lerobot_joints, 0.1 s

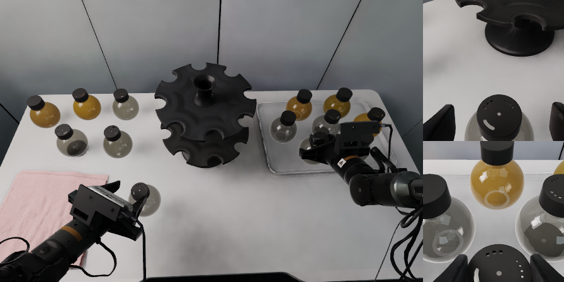R joints 2 97 -25 0 -36 -2, 380 -297 108, 85 3 -52, 3 -100 1, 41. L joints -32 61 -2 -7 -26 5, 224 179 143, 76 -42 -49, -49 -87 -1, 65. Camera 1 16 687, 55 -3 -84, -3 -100 2
{"right_j1.pos": 1.6, "right_j2.pos": 97.0, "right_j3.pos": -24.7, "right_j4.pos": 0.4, "right_j5.pos": -36.1, "right_j6.pos": -1.6, "right_grip.pos": 41, "left_j1.pos": -31.6, "left_j2.pos": 61.3, "left_j3.pos": -1.8, "left_j4.pos": -6.8, "left_j5.pos": -25.7, "left_j6.pos": 5.1, "left_grip.pos": 65}

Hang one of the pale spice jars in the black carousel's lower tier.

{"right_j1.pos": 3.1, "right_j2.pos": 85.9, "right_j3.pos": -27.7, "right_j4.pos": -0.2, "right_j5.pos": -22.2, "right_j6.pos": -0.8, "right_grip.pos": 36, "left_j1.pos": -31.6, "left_j2.pos": 61.3, "left_j3.pos": -1.8, "left_j4.pos": -6.8, "left_j5.pos": -25.7, "left_j6.pos": 5.1, "left_grip.pos": 64}
